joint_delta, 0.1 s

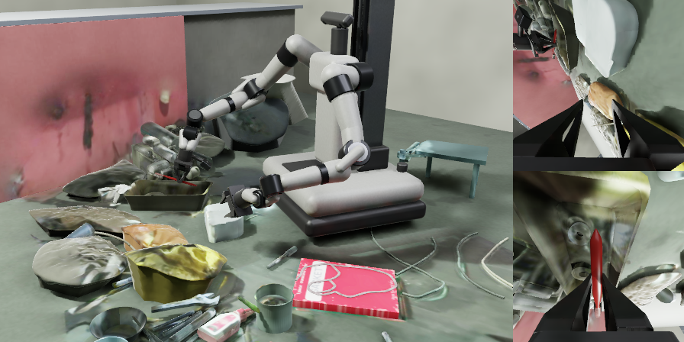R joints -30 33 -30 -72 -82 -46 -53, 527 -257 119, 22 -10 -97, 38 92 -1, 15. L joints -1 36 -5 -95 -89 -59 -5, 459 147 151, 39 -71 -59, -11 60 -79, 44. Camera 911 1700 876, -32 -88 -34, -94 34 0

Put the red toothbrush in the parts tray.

R522440509575388535576485 L500500500500500500500501
